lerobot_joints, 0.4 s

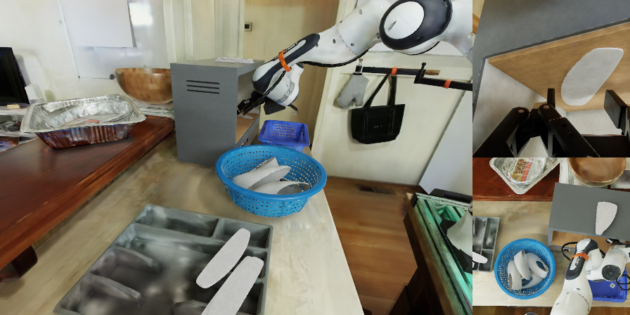R joints -28 50 7 -81 34 178 -42, 796 -381 118, 69 -22 -69, 30 95 0, 52. Camera 403 608 401, 35 -83 -44, -92 -40 4
{"j1.pos": -28.0, "j2.pos": 50.3, "j3.pos": 6.6, "j4.pos": -81.3, "j5.pos": 34.1, "j6.pos": 178.0, "j7.pos": -41.7, "grip.pos": 61}

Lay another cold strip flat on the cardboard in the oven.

{"j1.pos": -33.3, "j2.pos": 31.1, "j3.pos": 10.7, "j4.pos": -105.7, "j5.pos": 35.4, "j6.pos": 178.3, "j7.pos": -43.9, "grip.pos": 60}
